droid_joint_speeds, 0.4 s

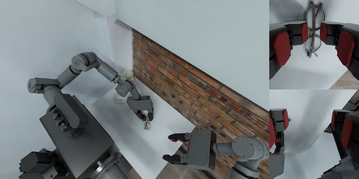R joints 13 40 19 -75 -55 -118 -66, 322 -355 225, -26 41 -87, -92 -37 10, 106. L joints -41 114 -152 74 37 43 -112, 426 -96 29, 9 -38 -92, 53 -77 37, 37. Camera 86 -283 1106, 37 38 -85, 72 -69 0

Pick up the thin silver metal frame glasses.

[-0.10, -0.02, -0.13, 0.37, 0.23, 0.18, 0.99, 0.00, 0.04, 0.01, 0.00, 0.01, 0.04, -0.03, -0.01, 1.00]
